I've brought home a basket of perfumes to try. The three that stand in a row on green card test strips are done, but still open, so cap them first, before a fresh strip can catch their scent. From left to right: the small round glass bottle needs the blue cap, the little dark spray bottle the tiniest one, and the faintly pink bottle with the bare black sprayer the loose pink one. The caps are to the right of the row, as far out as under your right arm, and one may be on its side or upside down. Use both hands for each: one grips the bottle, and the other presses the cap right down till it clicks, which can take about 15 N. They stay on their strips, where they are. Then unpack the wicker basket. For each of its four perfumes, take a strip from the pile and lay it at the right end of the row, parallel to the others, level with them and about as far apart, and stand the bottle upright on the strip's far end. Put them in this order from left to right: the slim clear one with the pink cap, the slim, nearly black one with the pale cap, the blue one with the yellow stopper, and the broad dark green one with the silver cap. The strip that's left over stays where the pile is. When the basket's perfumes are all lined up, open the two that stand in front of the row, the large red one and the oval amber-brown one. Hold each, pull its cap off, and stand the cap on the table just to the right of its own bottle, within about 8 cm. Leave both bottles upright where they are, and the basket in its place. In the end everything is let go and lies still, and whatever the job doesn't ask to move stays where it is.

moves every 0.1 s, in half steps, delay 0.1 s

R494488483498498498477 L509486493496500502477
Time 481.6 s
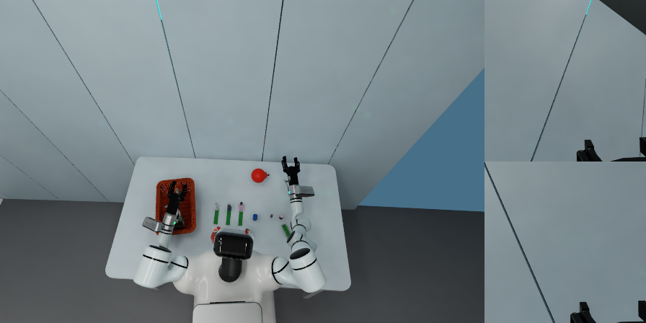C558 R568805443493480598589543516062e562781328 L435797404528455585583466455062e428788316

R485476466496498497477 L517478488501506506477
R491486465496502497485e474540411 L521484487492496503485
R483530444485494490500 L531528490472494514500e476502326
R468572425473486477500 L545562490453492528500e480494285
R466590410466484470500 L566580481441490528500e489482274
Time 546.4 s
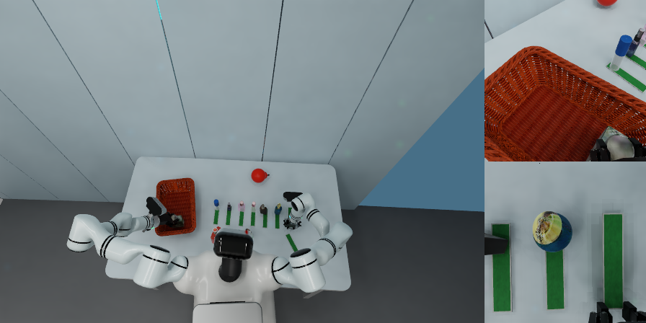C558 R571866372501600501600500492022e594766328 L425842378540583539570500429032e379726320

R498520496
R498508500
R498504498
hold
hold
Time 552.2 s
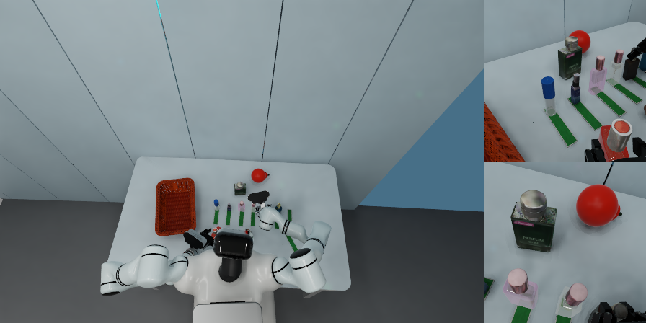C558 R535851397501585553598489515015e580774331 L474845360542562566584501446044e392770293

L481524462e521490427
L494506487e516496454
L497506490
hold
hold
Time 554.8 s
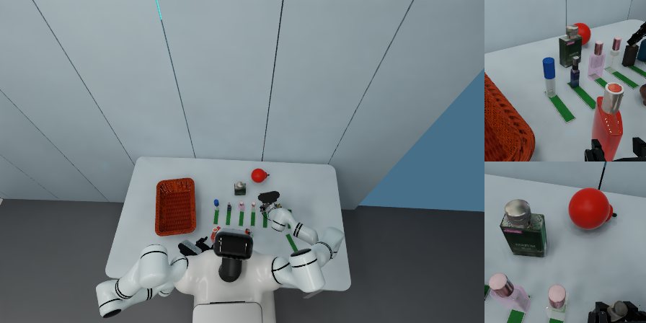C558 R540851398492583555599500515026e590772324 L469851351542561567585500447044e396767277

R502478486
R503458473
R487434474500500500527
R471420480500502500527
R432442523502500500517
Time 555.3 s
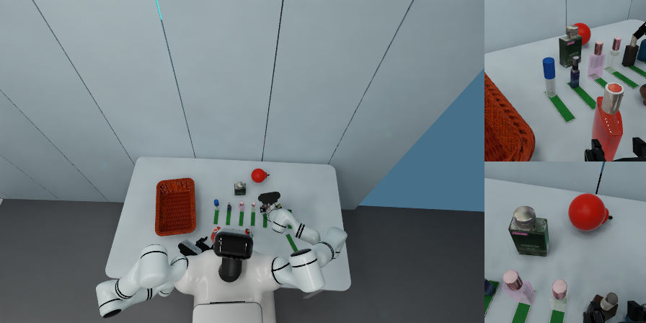C558 R538841393492583555599500515044e590770325 L469851351542561567585500447044e396767277

R409476560
R391492577
R389494575
R398494566
R409494558
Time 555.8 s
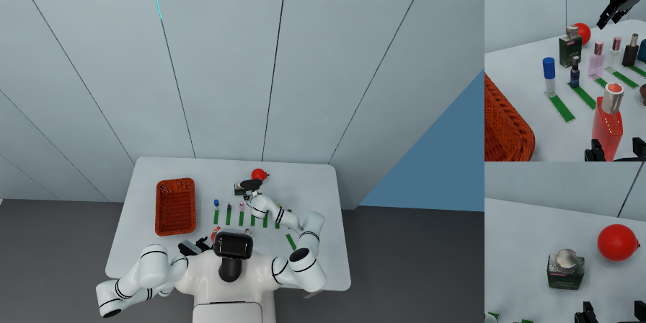C558 R518836408493583555599499514053e572769340 L469851351542561567585500447044e396767277

R437496540
R455496526
R479498511
R490498503
hold
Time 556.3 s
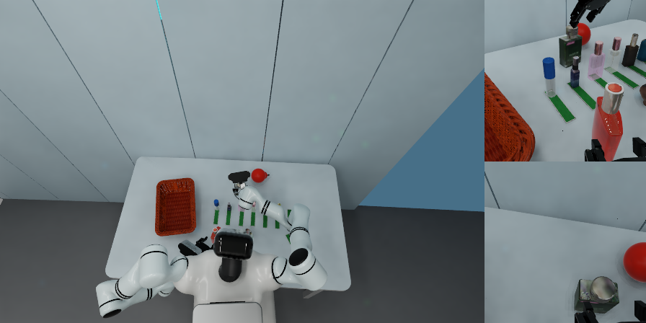C558 R507835416492583556599499515053e559766346 L469851351542561567585500447044e396767277

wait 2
R494510519
R493522539500498502500
R493532543
R493540539
R493532525
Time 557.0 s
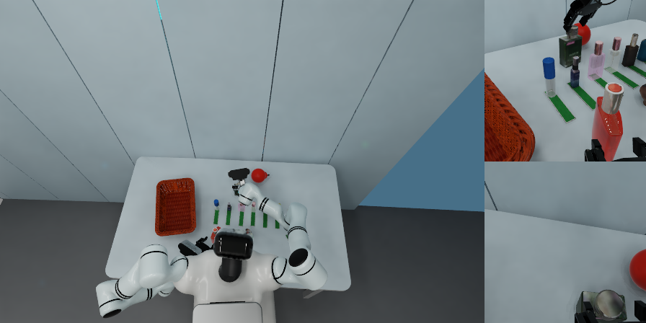C558 R506841423491583556599500515053e556765347 L469851351542561567585500447045e396767277

R494518513e483486510
R495508505500500500460e493486511
R501498506500500500460
R503496506500500500460
R502498504500500500467
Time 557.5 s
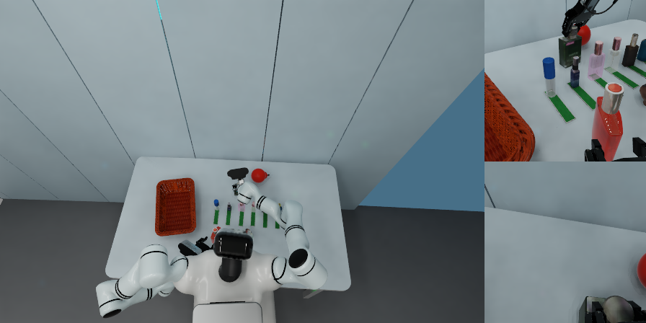C558 R505844425491583555599500516033e553764349 L469851351542561567585500447045e396767277

R500498502500500500467
R500498502502500500467
hold
hold
hold
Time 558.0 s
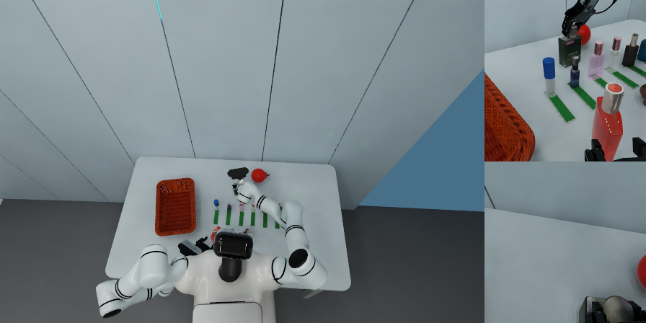C558 R505844425491583555599500516033e553763349 L469851351542561567585500447045e396767277

hold
R506476499
R512454498
R558456493
R601472483502502500490
R638488478502506498490
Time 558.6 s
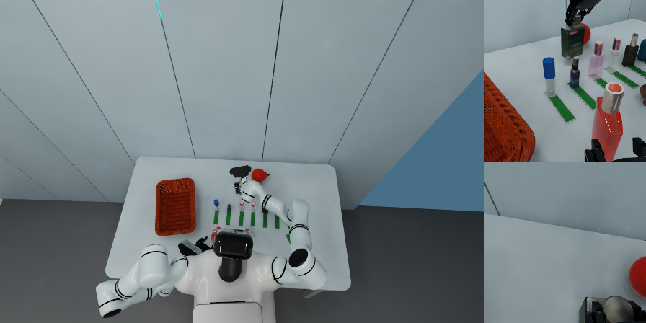C558 R510837424489582556599501517033e562762348 L469851351542561567585500447045e396767277

R638490478504504498490
R632488479
R632488477504504498490
R630486475
R630488473504502499490
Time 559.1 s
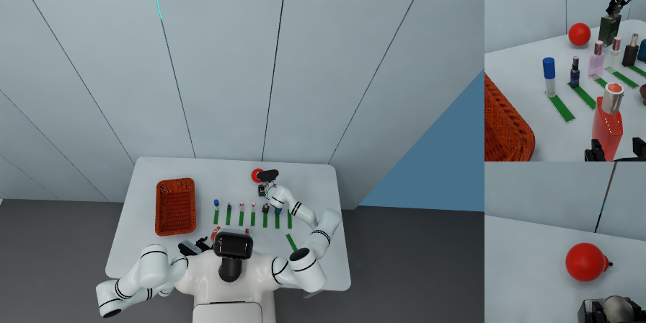C558 R541834418491581558599500515033e589761337 L469851351542561567585500447045e396767277

R629490469e584478419
R630494463e574472416
R614506443
R602514428496502499490
R552536419492500499490
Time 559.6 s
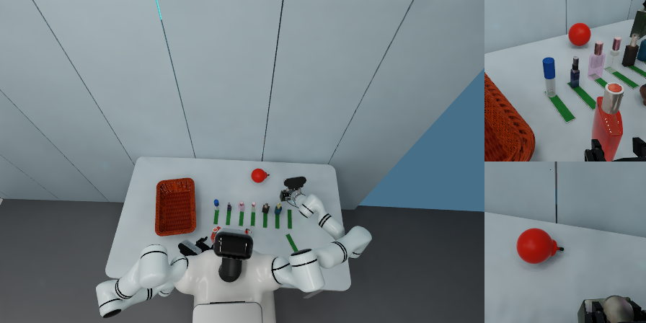C558 R569832408491580559599499515033e607755319 L469851351542561567585500447045e396767277

R514552420490500501490
R487550449494498503490
R492536483
R496522501
R496516501
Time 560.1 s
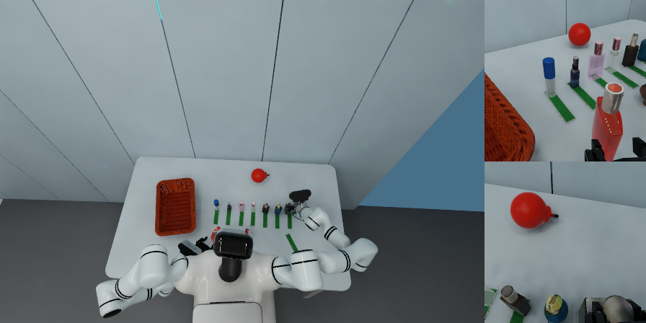C558 R573842395492583555599500516033e609756309 L469851351542561567585500447045e396767277

R498506500
hold
hold
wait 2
R498500502500500500514
R498500502500500500514
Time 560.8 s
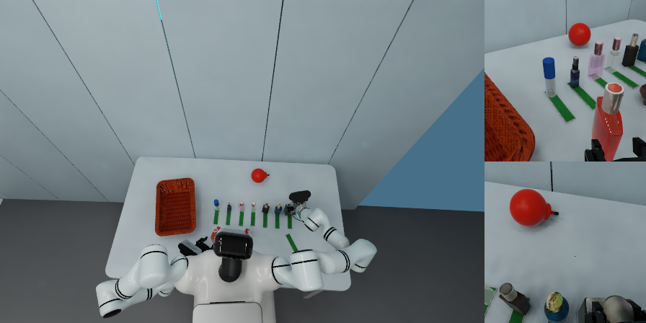C558 R573844395491583555599500516033e609757309 L469851351542561567585500447045e396767277

R500500502500500500512
R500500500
R502478486
R506458471
R479446450496494499500
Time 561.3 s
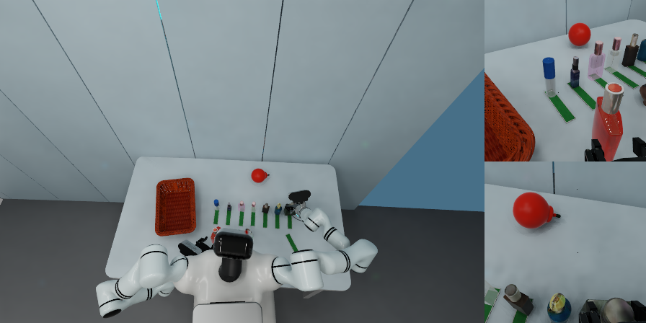C558 R572842395491583555599500516045e609757308 L469851351542561567585500447045e396767277

R452446438491490495500
R407466450489482493492
R385490466489476489492
R365498473489472491495
R362496475489472493500
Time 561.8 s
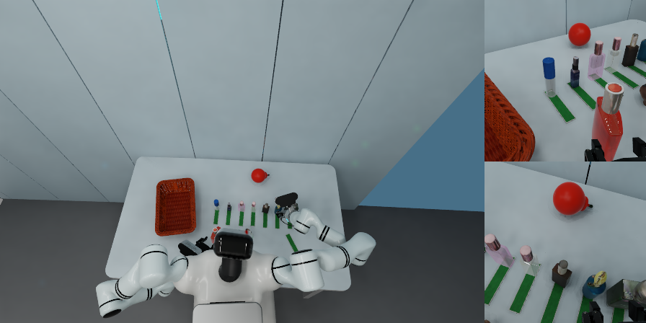C558 R554833382490588547596496529038e607756316 L469851351542561567585500447045e396767277

R363496471489472495500
R363496467489472495500
R366496463487472494500
R364494461487472494500
R365492457487470494500
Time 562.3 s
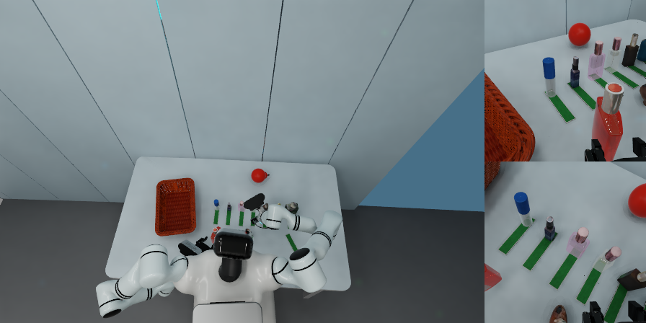C558 R523833374486593534586495550038e585762338 L469851351542561567585500447045e396767277

R369492452487470496500
R371492450487470496500e376498536
R372492448487470494500
R384492448487472496500
R399492453487476496500
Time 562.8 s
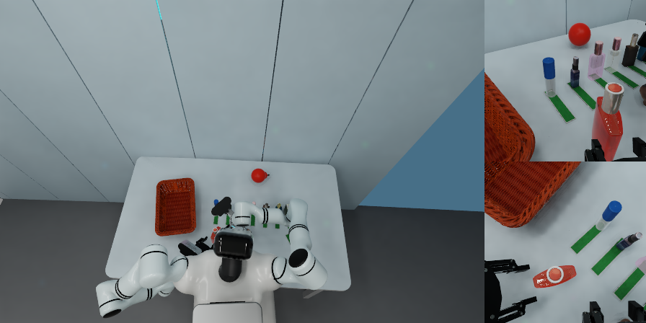C558 R494831364484596521573497568038e558762349 L469851351542561567585500447045e396767277

R431494467492484497500
R455496478496488499500e459466513
R482500488e483472512
R496496502
R502500504
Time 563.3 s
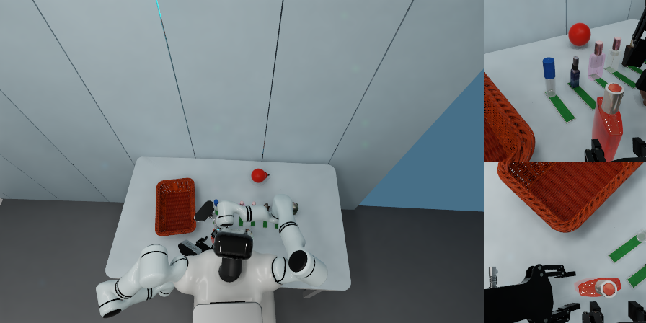C558 R478830357483598513562501578038e543756352 L469851351542561567585500447045e396768277

hold
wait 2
R493518509 L505508509509500495500
R482536518500502498500 L510516517519498490500
R480550519 L524524529519502493500
R481554512e486498498 L534524544515502494500
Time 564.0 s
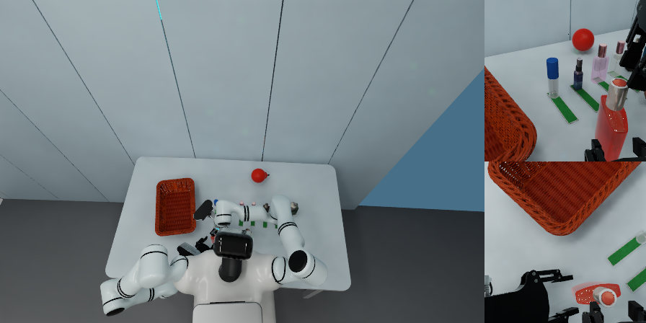C558 R477833359484598513563500577038e542757351 L469853352543556571586499449045e397770279

R489540506e490490503 L527514539508500497500e534530510
R493520505 L521506522e525516491
R497508504500502502461 L507504505500500500460
R498504500500500500461 L502504500500500498460
R500500500500500500474e497484508 L500500500500500500468
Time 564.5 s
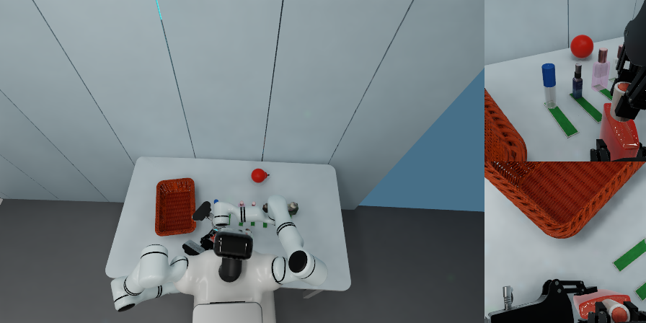C558 R475841361484598513564500577026e540756351 L474857359545550574586500448033e403776282

R500500500500500500479e499484508 L500500502500500500474e503500492
R500500500500500500479 L500500500500500500474
R500500498500500500479 L498500500500500500474
hold
R500496500
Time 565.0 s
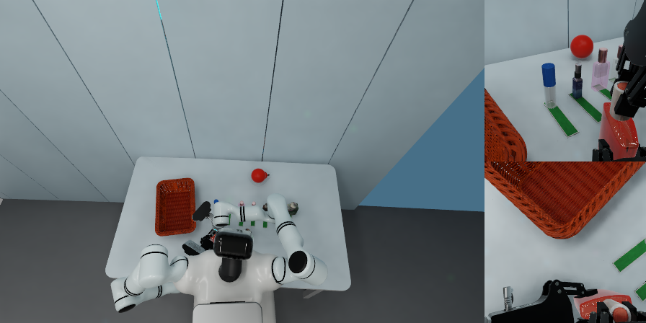C558 R475841361484598513564500577022e539754352 L474857359545550574585500448027e404776282

R500492500
R500472500
R500452500e498458518
R496446499e499452520 L496504499
R496448501 L496502501
R500464500
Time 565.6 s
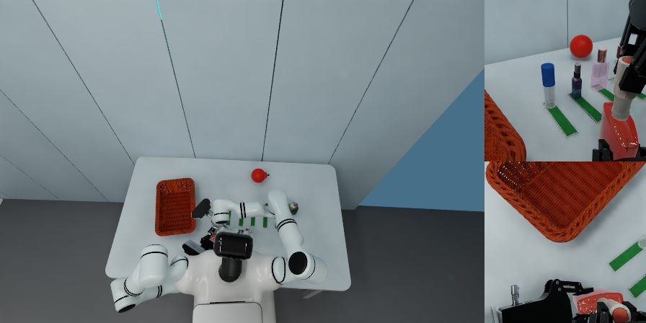C558 R475833361484598513564500577022e539749355 L474857359545550574585500448027e404776281

R502478502
R502490502
R500494502
hold
hold
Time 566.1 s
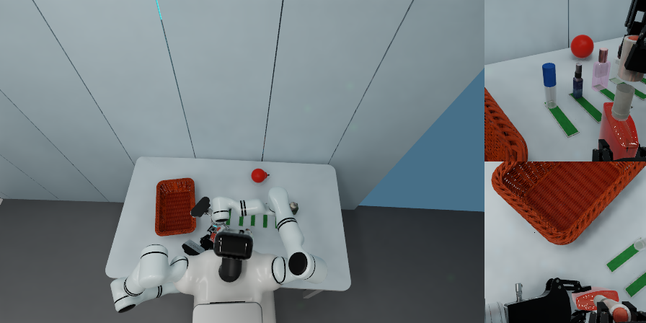C558 R475829361484598513564500577022e540746356 L474857359545550574586500448027e404776281

R517496490 L500500500500500500516
R536496479 L500500500500500500516
R552532483 L500500500500500500514
R558566493500500498490 L500498500
R544588500 L487484477
R529594506 L474472455
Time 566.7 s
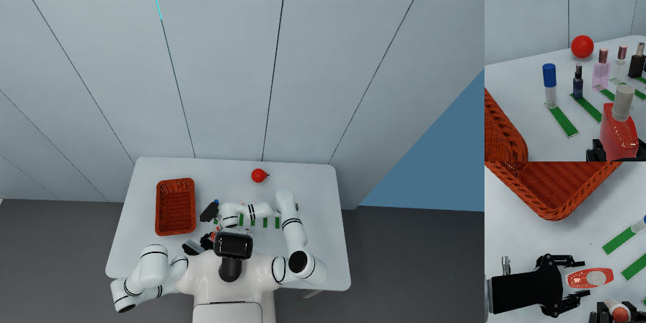C558 R484837358485598513563499578022e547751355 L474856359545550574586500448041e403775280

R521598509 L464450440e470442439
R519598508 L460430439e467426432
R510580503 L468444452
R506564499 L478468467
R499544496 L492484487
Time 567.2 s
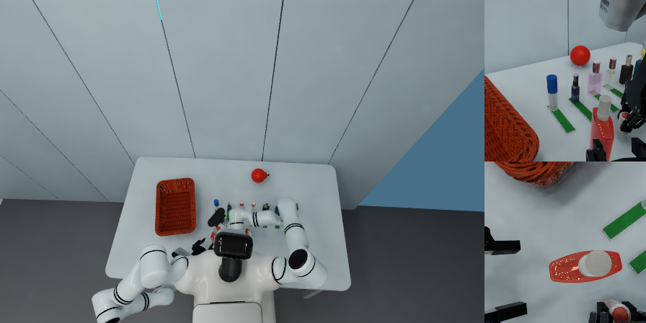C558 R490858361485598513563499577022e552761350 L467844348545550574586500448041e397763270

R500532498 L497496494
R498520498 Le508498487
R500514498 Le508498485
R500506498
hold
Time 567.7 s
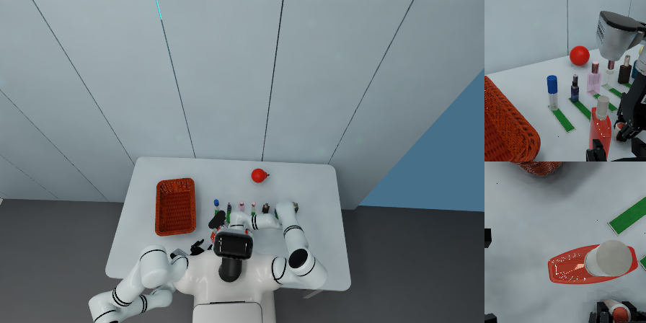C558 R490865360485598513564500577022e551764348 L466842346545550574585500448041e397761267

hold
hold
hold
hold
hold
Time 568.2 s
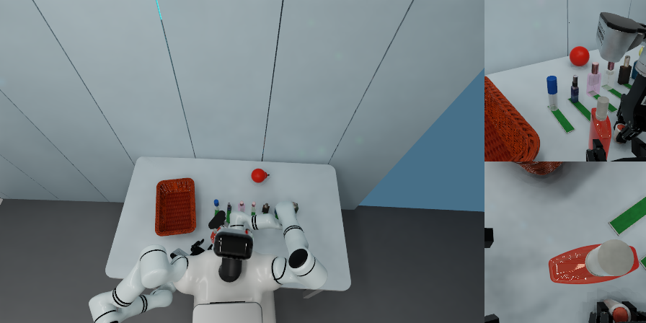C558 R489865360485598513564500577022e551764348 L466842346545550574585500448041e397761267

hold
R500500500500500502514 L515504490502510500500
R500500500500500502512 L530508482504522499500
R500500500500500500510 L551512473508538499500
R500498500 L565514469510548499500
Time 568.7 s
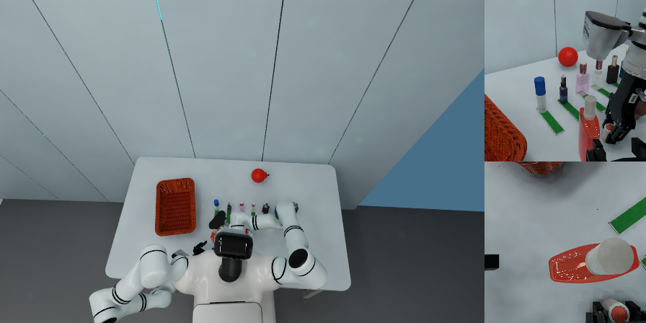C558 R490865360484598513563500577032e552764348 L471843343553548570580500440041e395762272

R502474500 L571514475510554503500e480520577
R504448498 L572512483509554505500e486518578
R536424510509504511515 L570512493506554511500
R569412519517508520515 L569510503502554514500
R609428528524516527510 L561504522500552518500
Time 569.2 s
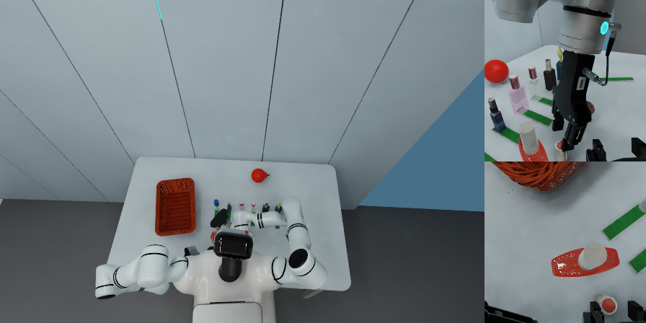C558 R492854360478596517565501576041e560761348 L489846338577549542545505411041e391766294

R621444533528520533500 L557504533499550522500
R617486497532532530500 L551500548497544527500
R603518471536542528500e622590254 L546498557498542529500
R568550433527544523500e550602215 L541492567498538533500
R551566423527548519500e489580197 L536492576498536534500
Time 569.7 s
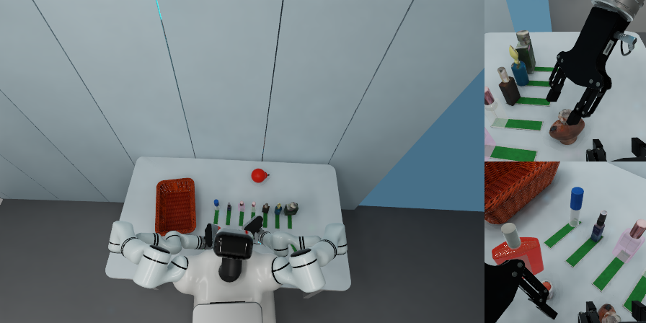C558 R515846363463580548579499562047e594767321 L502847347574566509507505400041e397761331

R532564423518538512500e458550251 L532488575498532533500e642372661
R518550433511526507500e444522314 L525486584500528532500e597438580
R503526459501514504500 L527482567497518523500e552490528
R501506492 L519488522486510514500
L512494498491504505500
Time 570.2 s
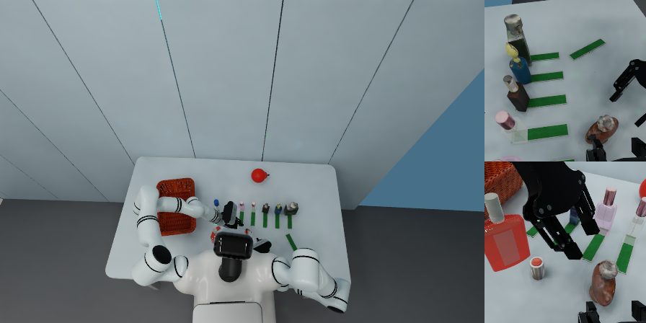C558 R521856352470571564590500543047e590776279 L508846363557582494485503401041e417746357

Re494498485
Re494498485
hold
hold
hold
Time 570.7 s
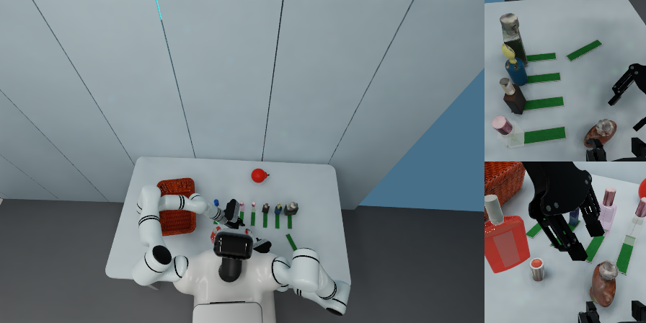C558 R520856352470571564590500543047e589777278 L508845363555583491484500401041e419746358

hold
R497508506510506503500 L514508498503514510500
R494518513519512508500 L528514498507530519500
R486534520517512508500 L545528492507532519500
R480542533513508504500e428528487 L551542487504526516500e595540498
R480528531508504501500e450524502 L536538481501516508500e557544489
